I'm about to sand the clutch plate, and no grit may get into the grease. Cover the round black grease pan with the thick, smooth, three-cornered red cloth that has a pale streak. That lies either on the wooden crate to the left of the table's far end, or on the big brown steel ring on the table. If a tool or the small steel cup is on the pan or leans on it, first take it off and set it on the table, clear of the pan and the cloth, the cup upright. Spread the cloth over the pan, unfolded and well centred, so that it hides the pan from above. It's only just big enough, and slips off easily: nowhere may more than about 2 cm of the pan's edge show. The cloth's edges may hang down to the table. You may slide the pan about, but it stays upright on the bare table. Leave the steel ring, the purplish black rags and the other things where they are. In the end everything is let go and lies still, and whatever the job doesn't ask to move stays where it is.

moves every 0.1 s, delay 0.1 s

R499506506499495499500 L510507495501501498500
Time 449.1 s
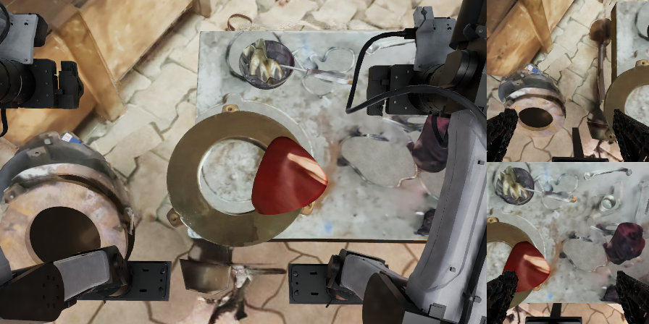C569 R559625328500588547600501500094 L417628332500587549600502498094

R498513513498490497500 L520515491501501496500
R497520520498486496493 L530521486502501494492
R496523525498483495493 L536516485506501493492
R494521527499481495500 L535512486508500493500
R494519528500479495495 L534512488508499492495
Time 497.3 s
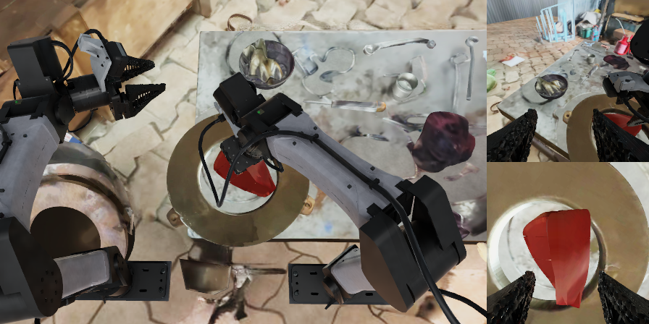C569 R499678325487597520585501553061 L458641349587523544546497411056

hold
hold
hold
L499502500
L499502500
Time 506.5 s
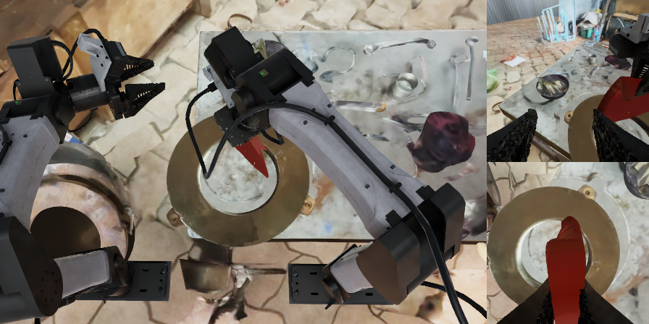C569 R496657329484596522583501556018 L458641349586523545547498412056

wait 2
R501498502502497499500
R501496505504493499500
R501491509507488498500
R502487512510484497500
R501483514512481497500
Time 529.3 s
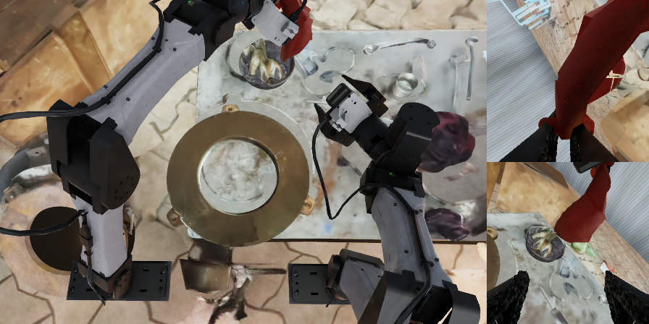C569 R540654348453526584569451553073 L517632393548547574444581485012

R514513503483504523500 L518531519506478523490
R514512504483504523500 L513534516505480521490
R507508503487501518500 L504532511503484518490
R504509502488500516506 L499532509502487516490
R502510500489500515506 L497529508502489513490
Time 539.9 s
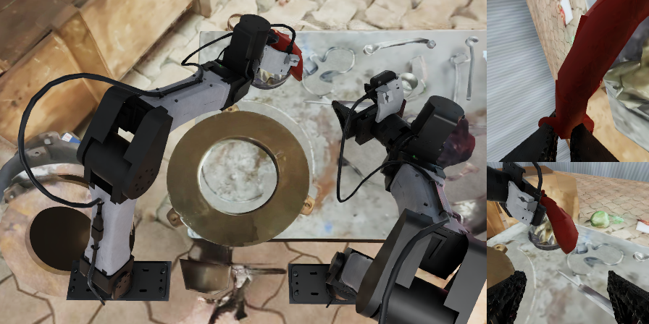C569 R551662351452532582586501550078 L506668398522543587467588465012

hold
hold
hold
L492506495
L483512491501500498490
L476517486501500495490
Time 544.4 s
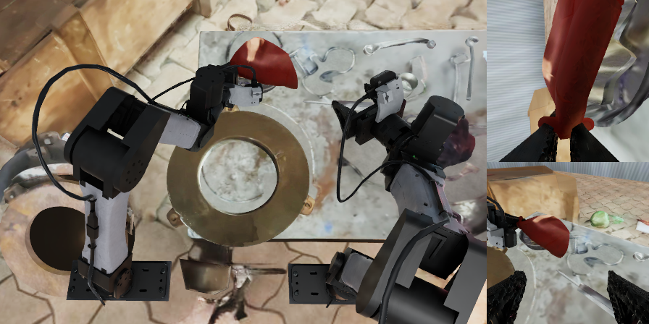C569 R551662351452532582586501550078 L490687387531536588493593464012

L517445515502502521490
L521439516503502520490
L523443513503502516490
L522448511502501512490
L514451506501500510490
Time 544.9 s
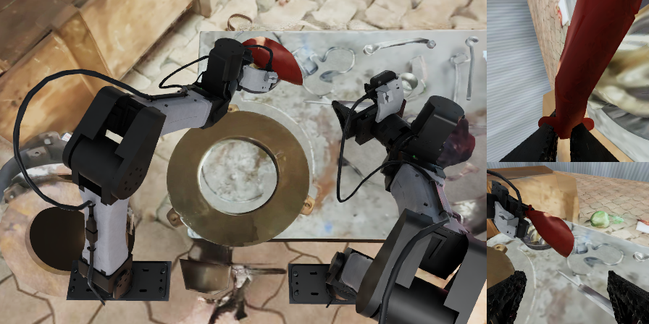C569 R551662351452532582586501550078 L497677393525544586474589463012

L508452503500499509490
L504458500501499506490
L503460500503500504490
L503460500505500502490
L504457501506501501490
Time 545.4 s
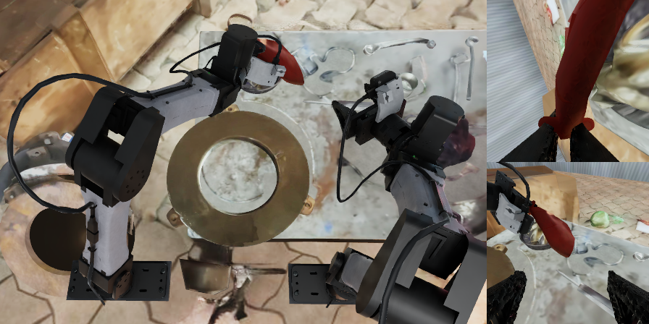C569 R551662351452532582586501550078 L498676394520551583466583457012

L505455502507501500490
L506454503507501499490
L506456503508501498490
L504463503507500498490
L502476502505500498490
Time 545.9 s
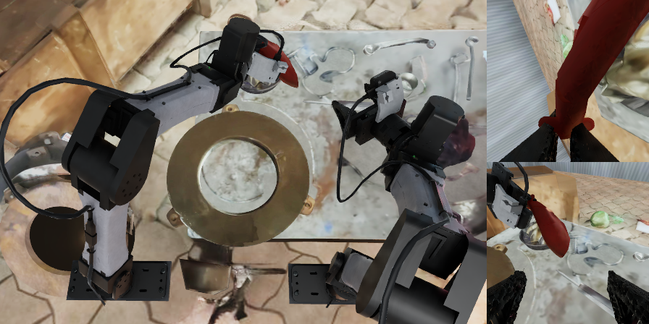C569 R551662351452532582586501550078 L500670393520550584464584459012

L500486504504499498490
L500488505504499497490
L500488505504499497490
L500489505503499497490
L501489504503499497490
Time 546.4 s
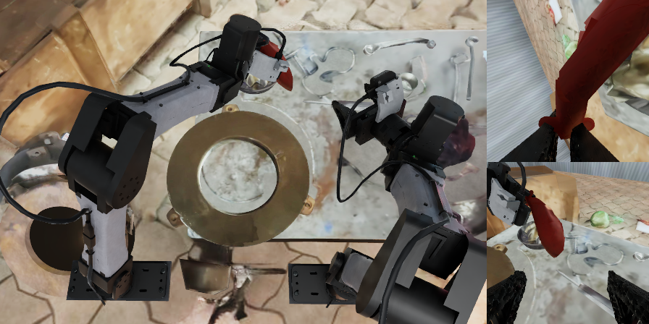C569 R551662351452532582586501550078 L500667393520549585463584460012

L502491503503500497490
L502495501502500497490
L501498501
hold
hold
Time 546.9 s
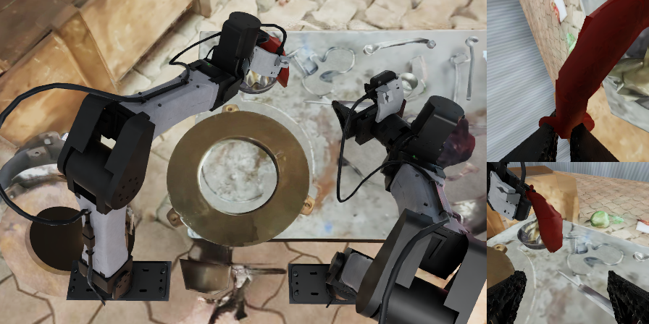C569 R551662351452532582586501550078 L500665394520547586464585462012

L501502499
L501503499
L501503499
L500503499
L501504499
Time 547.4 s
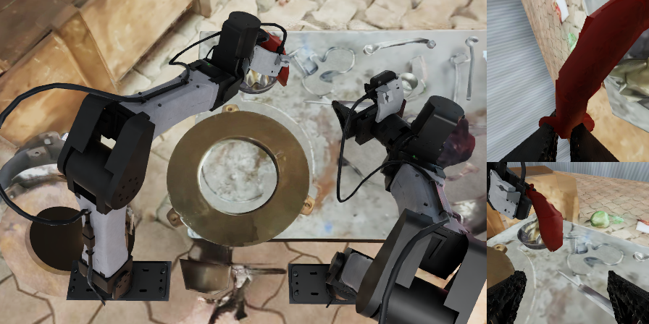C569 R551662351452532582586501550078 L500664394520546586465586463012

L501504499
L500503499
L492509498
L484514497500500499490
L477521493500500498490
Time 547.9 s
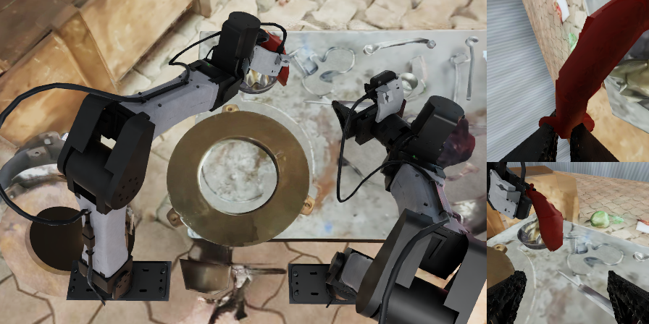C569 R551662351452532582586501550078 L500664394521545587466587463012

L472525491500500498490
L473527489500500496490
L476527488501500494490
L479531487500500491490
L481533488499500490490
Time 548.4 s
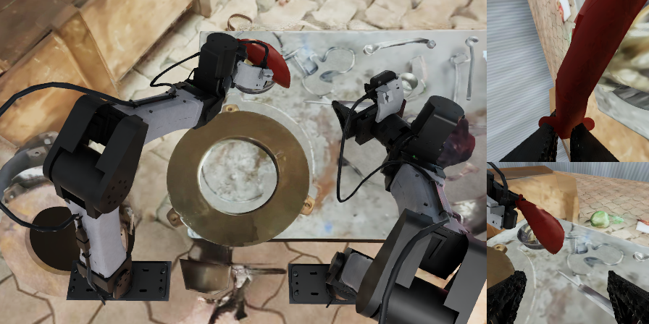C569 R551662351452532582586501550078 L492671390523542588472589465012

L485530491498500492490
L488529492498500492490
L489531492497499492490
L489537492496499493490
L489539493495500495490
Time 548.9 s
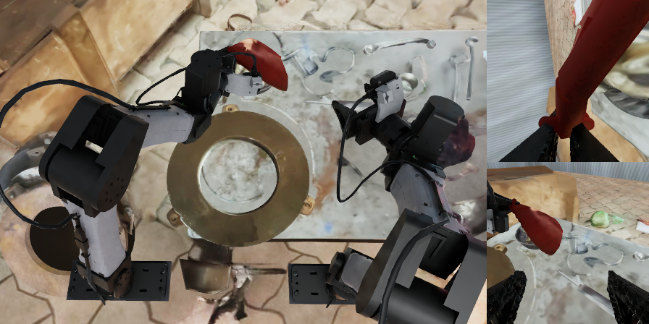C569 R551662351452532582586501550078 L488673387529532590488595470012

L490541494494500496490
L490545494493500497490
L491549493492500498490
L491550493492500498490
L491550493492500499490
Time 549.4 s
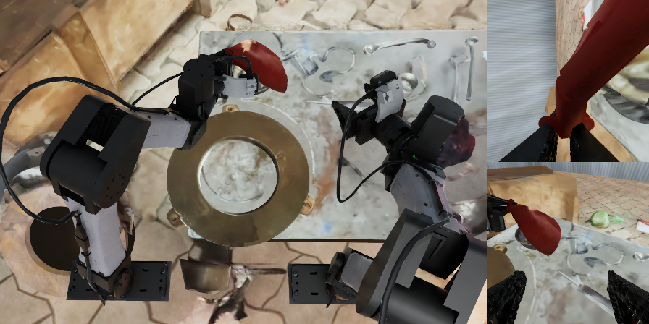C569 R551662351452532582586501550078 L487673386532526591497596473012

L492548493492500500490
L493546493491500502490
L493544494491500504490
L493544494490500505490
L493545494490500505490
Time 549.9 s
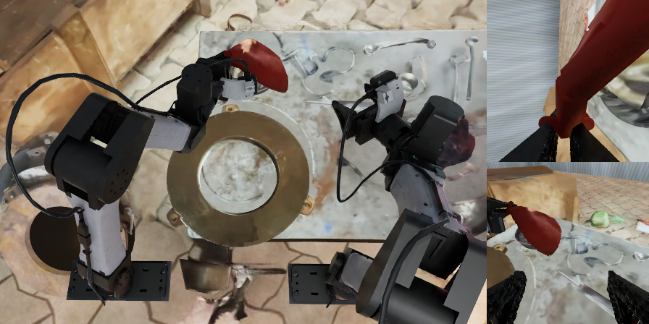C569 R551662351452532582586501550078 L487674386533524591501597474012

L493545494490500505490
L493542494491500505490
L494533495492500504490
L495521496495500503490
L497511498497500502490
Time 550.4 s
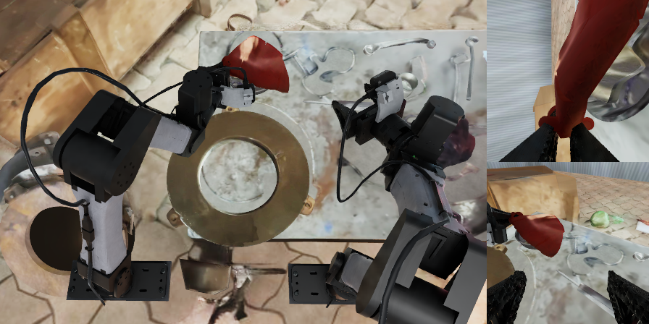C569 R551662351452532582586501550078 L486683385533530590499595469012

L498509498497500502490
L498508498498500502490
L498507498498500502490
L498507499
L499505499
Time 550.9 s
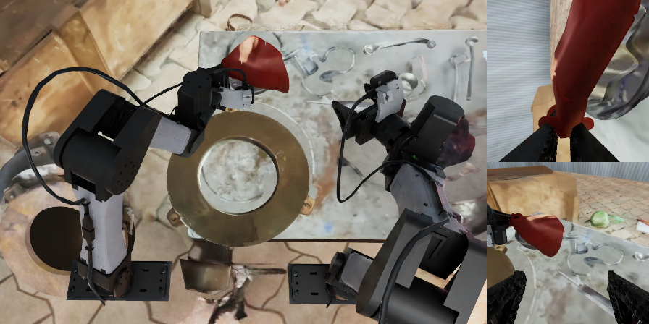C569 R551662351452532582586501550078 L486684385533531589498595468012

L499504499
L499503499
L499503499
L499503499
L499503499
L499503499
L500502500
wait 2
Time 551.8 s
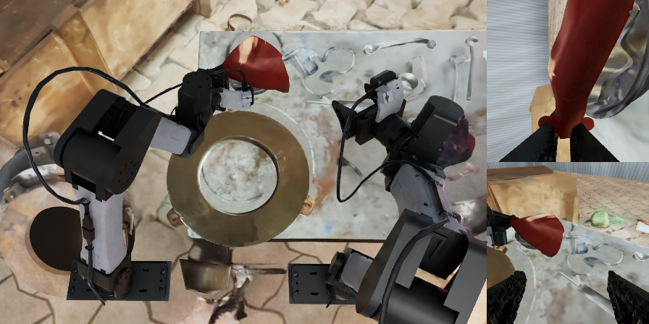C569 R551662351452532582586501550078 L485685384532532589498594467012

hold
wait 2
L500499500500500500515
L500499500500500500515
L500499500500500500513
L502498500
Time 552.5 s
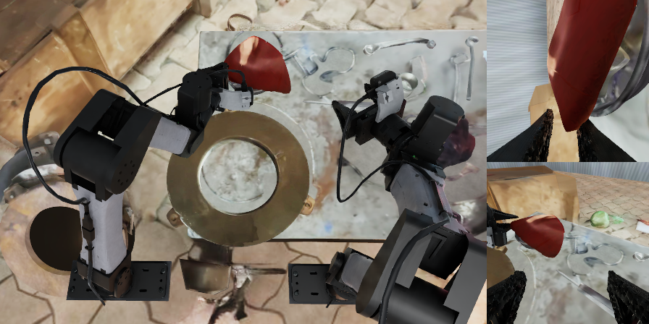C569 R551662351452532582586501550078 L485686384532533589497594466026

L503498500
L503497500
L500497498
L499496496
L497496494
L497495495
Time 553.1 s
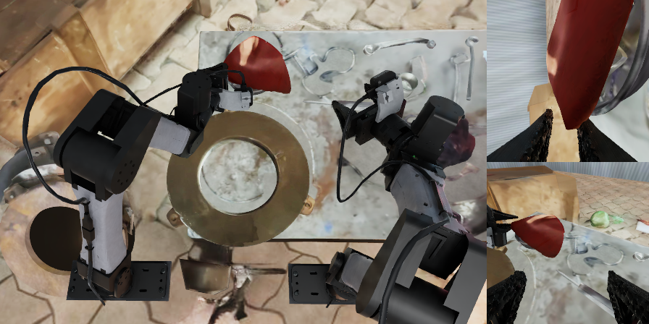C569 R551662351452532582586501550078 L484687383532534588497594465026

L498492497
L499488500503500499500
L500488500503500498500
L500488500503500498500
L500488500503500498500
L500488500503500499500
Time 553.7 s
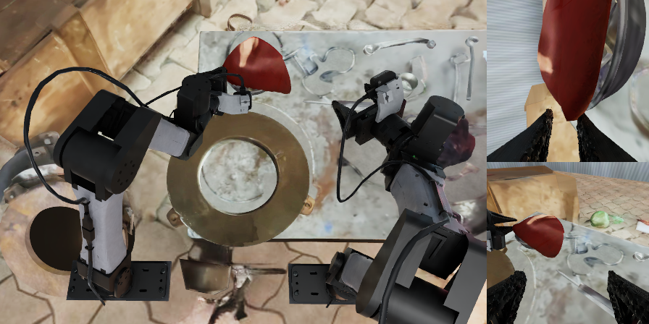C569 R551662351452532582586501550078 L484688383531536588496593464026

L500488501503500499500
L500488501503500499500
L501489502503500498500
L500491502
L501493502
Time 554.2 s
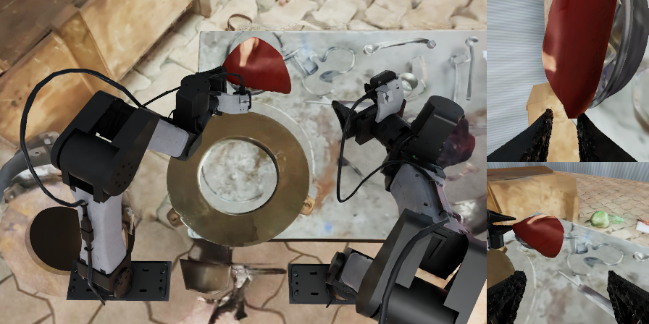C569 R551662351452532582586501550078 L484687382532534588497594465026

L500495502
L500496501
L500497501
L500498501
hold
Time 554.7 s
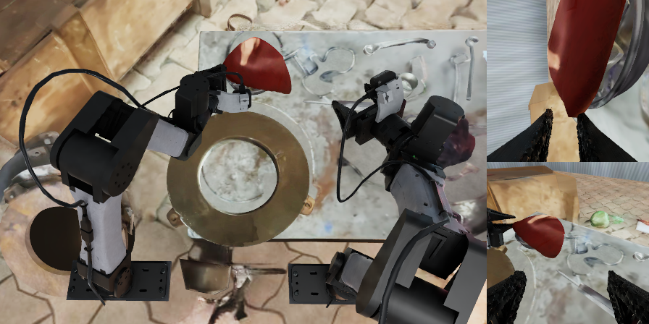C569 R551662351452532582586501550078 L484685383532533589497594466026

hold
hold
hold
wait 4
L497499495
L493499491
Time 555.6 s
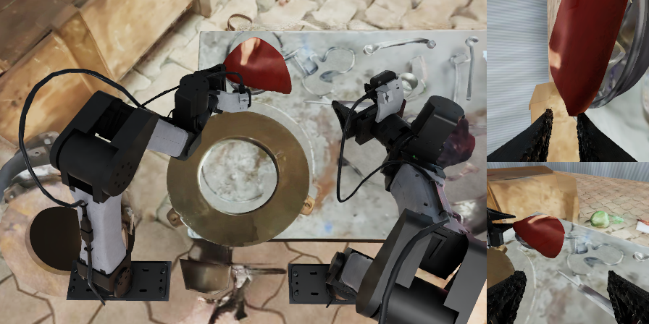C569 R551662351452532582586501550078 L483685383532533589497594466026

L490499487
L489499486
L489496485499500501505
L489492484499500501505
L486481481499501501508
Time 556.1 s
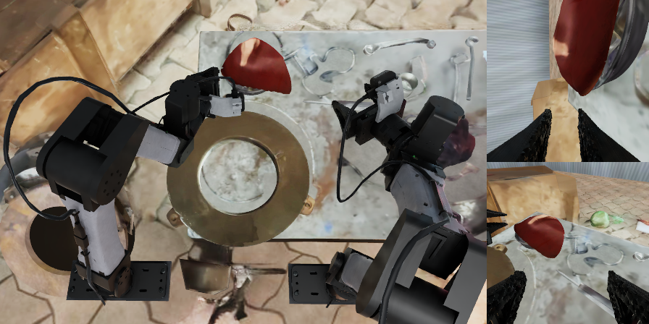C569 R551662351452532582586501550078 L479681378531531590499595468031

L484474479498501501505
L483477478496501502507
L485484478493501503505
L491506483490501505500
L495524487488501506500
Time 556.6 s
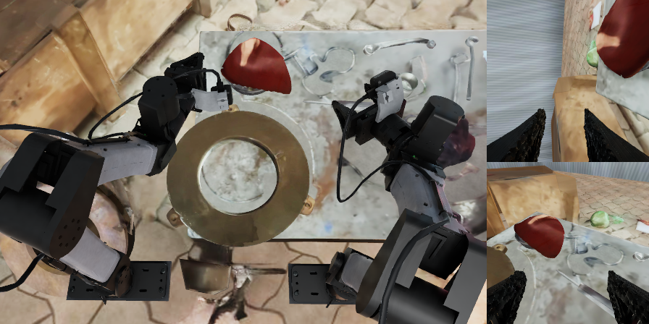C569 R551662351452532582586501550078 L473660372532521592503597477040

L498535491487501506500
L499535493488501506500
L499530494490501505500
L499528495491501504500
L499525496492500503500
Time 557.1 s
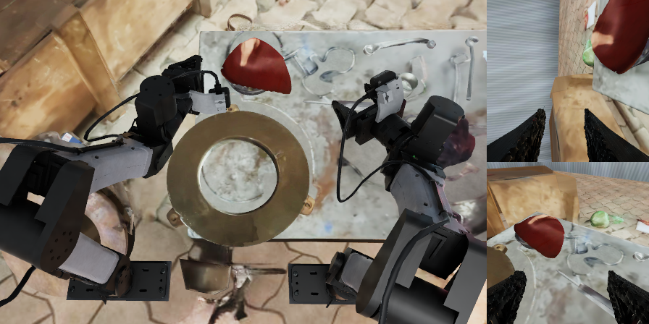C569 R551662351452532582586501550078 L473663371532526591500596472040

L499520497494500503500
L500515499496500502500
L500510499497500501500
L500506500
hold
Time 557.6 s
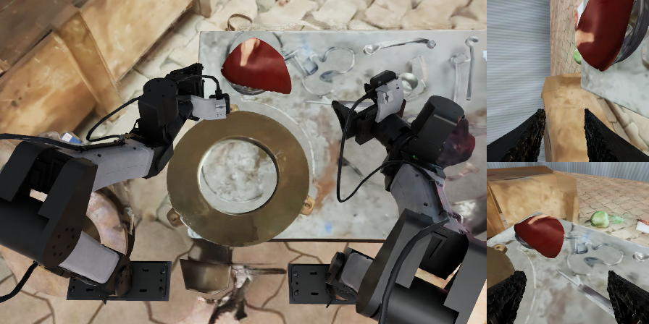C569 R551662351452532582586501550078 L473669370532533589497594466040

hold
hold
L500498501
L500498501
L500498501
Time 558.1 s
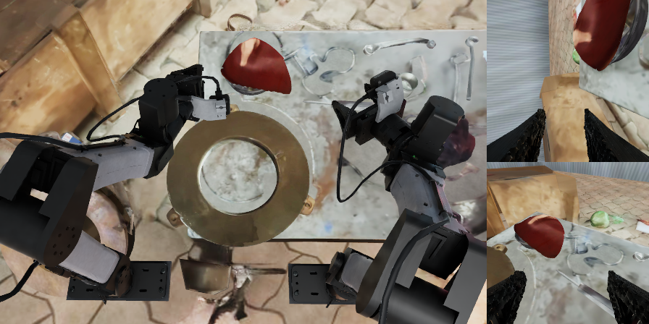C569 R551662351452532582586501550078 L473669370532533589497594466040

L500498501
L500498501
L500498501
L500498500
L500498500
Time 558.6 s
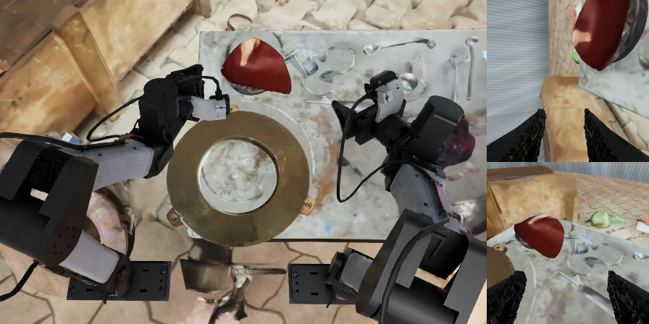C569 R551662351452532582586501550078 L472670370532533589497594466040

L500498500
L501498500
L500498500
L500498500
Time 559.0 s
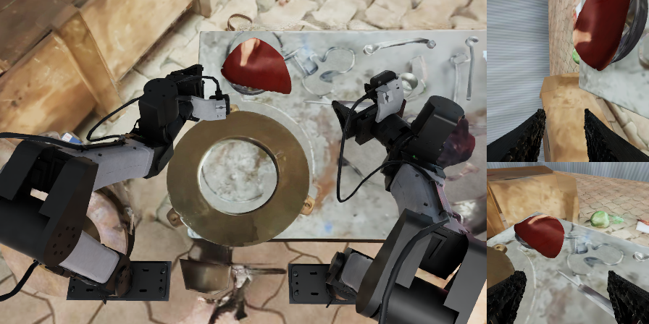C569 R551662351452532582586501550078 L473670370532533589497594466040

done
